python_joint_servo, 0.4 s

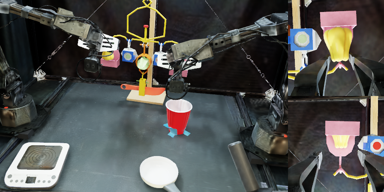R joints 3 3 17 -58 88 -71, 165 -130 244, 86 -9 -51, 7 100 -5, 62. L joints 3 -12 27 61 75 81, 204 164 275, 85 -8 -52, 10 100 1, 31. Camera -808 -98 618, 88 9 -47, 12 -99 4
right.servo_j([0.056, 0.046, 0.297, -1.013, 1.529, -1.233])
right.gripper.move(0.062)
left.servo_j([0.046, -0.203, 0.472, 1.059, 1.314, 1.408])
left.gripper.move(0.031)

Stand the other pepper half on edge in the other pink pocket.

right.servo_j([0.057, 0.032, 0.279, -1.012, 1.530, -1.242])
right.gripper.move(0.063)
left.gripper.move(0.000)
